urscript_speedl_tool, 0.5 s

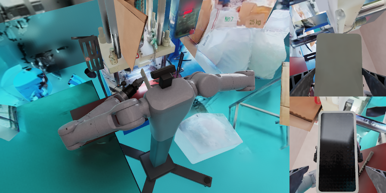R 54 958 732, -99 -11 -9, -14 94 31, 82. L -4 944 748, 72 -12 68, 14 -94 -32, 69. Camera 1159, 0 83 55, 100 0 0

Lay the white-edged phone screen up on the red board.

speedl(in_tool([0.000, 0.002, 0.022, 0.00, 0.00, 0.00]), a=5) # right
rq_move(0) # right
speedl(in_tool([0.000, 0.000, 0.000, 0.00, 0.00, 0.00]), a=5) # left
rq_move(83) # left
